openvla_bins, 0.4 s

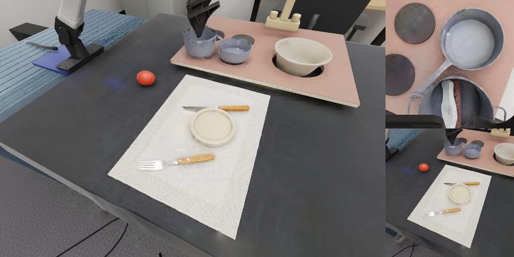R 20 -359 573, 41 51 76, -5 84 -54, 74. Camera 373, -2 -59 -81

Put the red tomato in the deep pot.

91 144 111 125 127 127 254
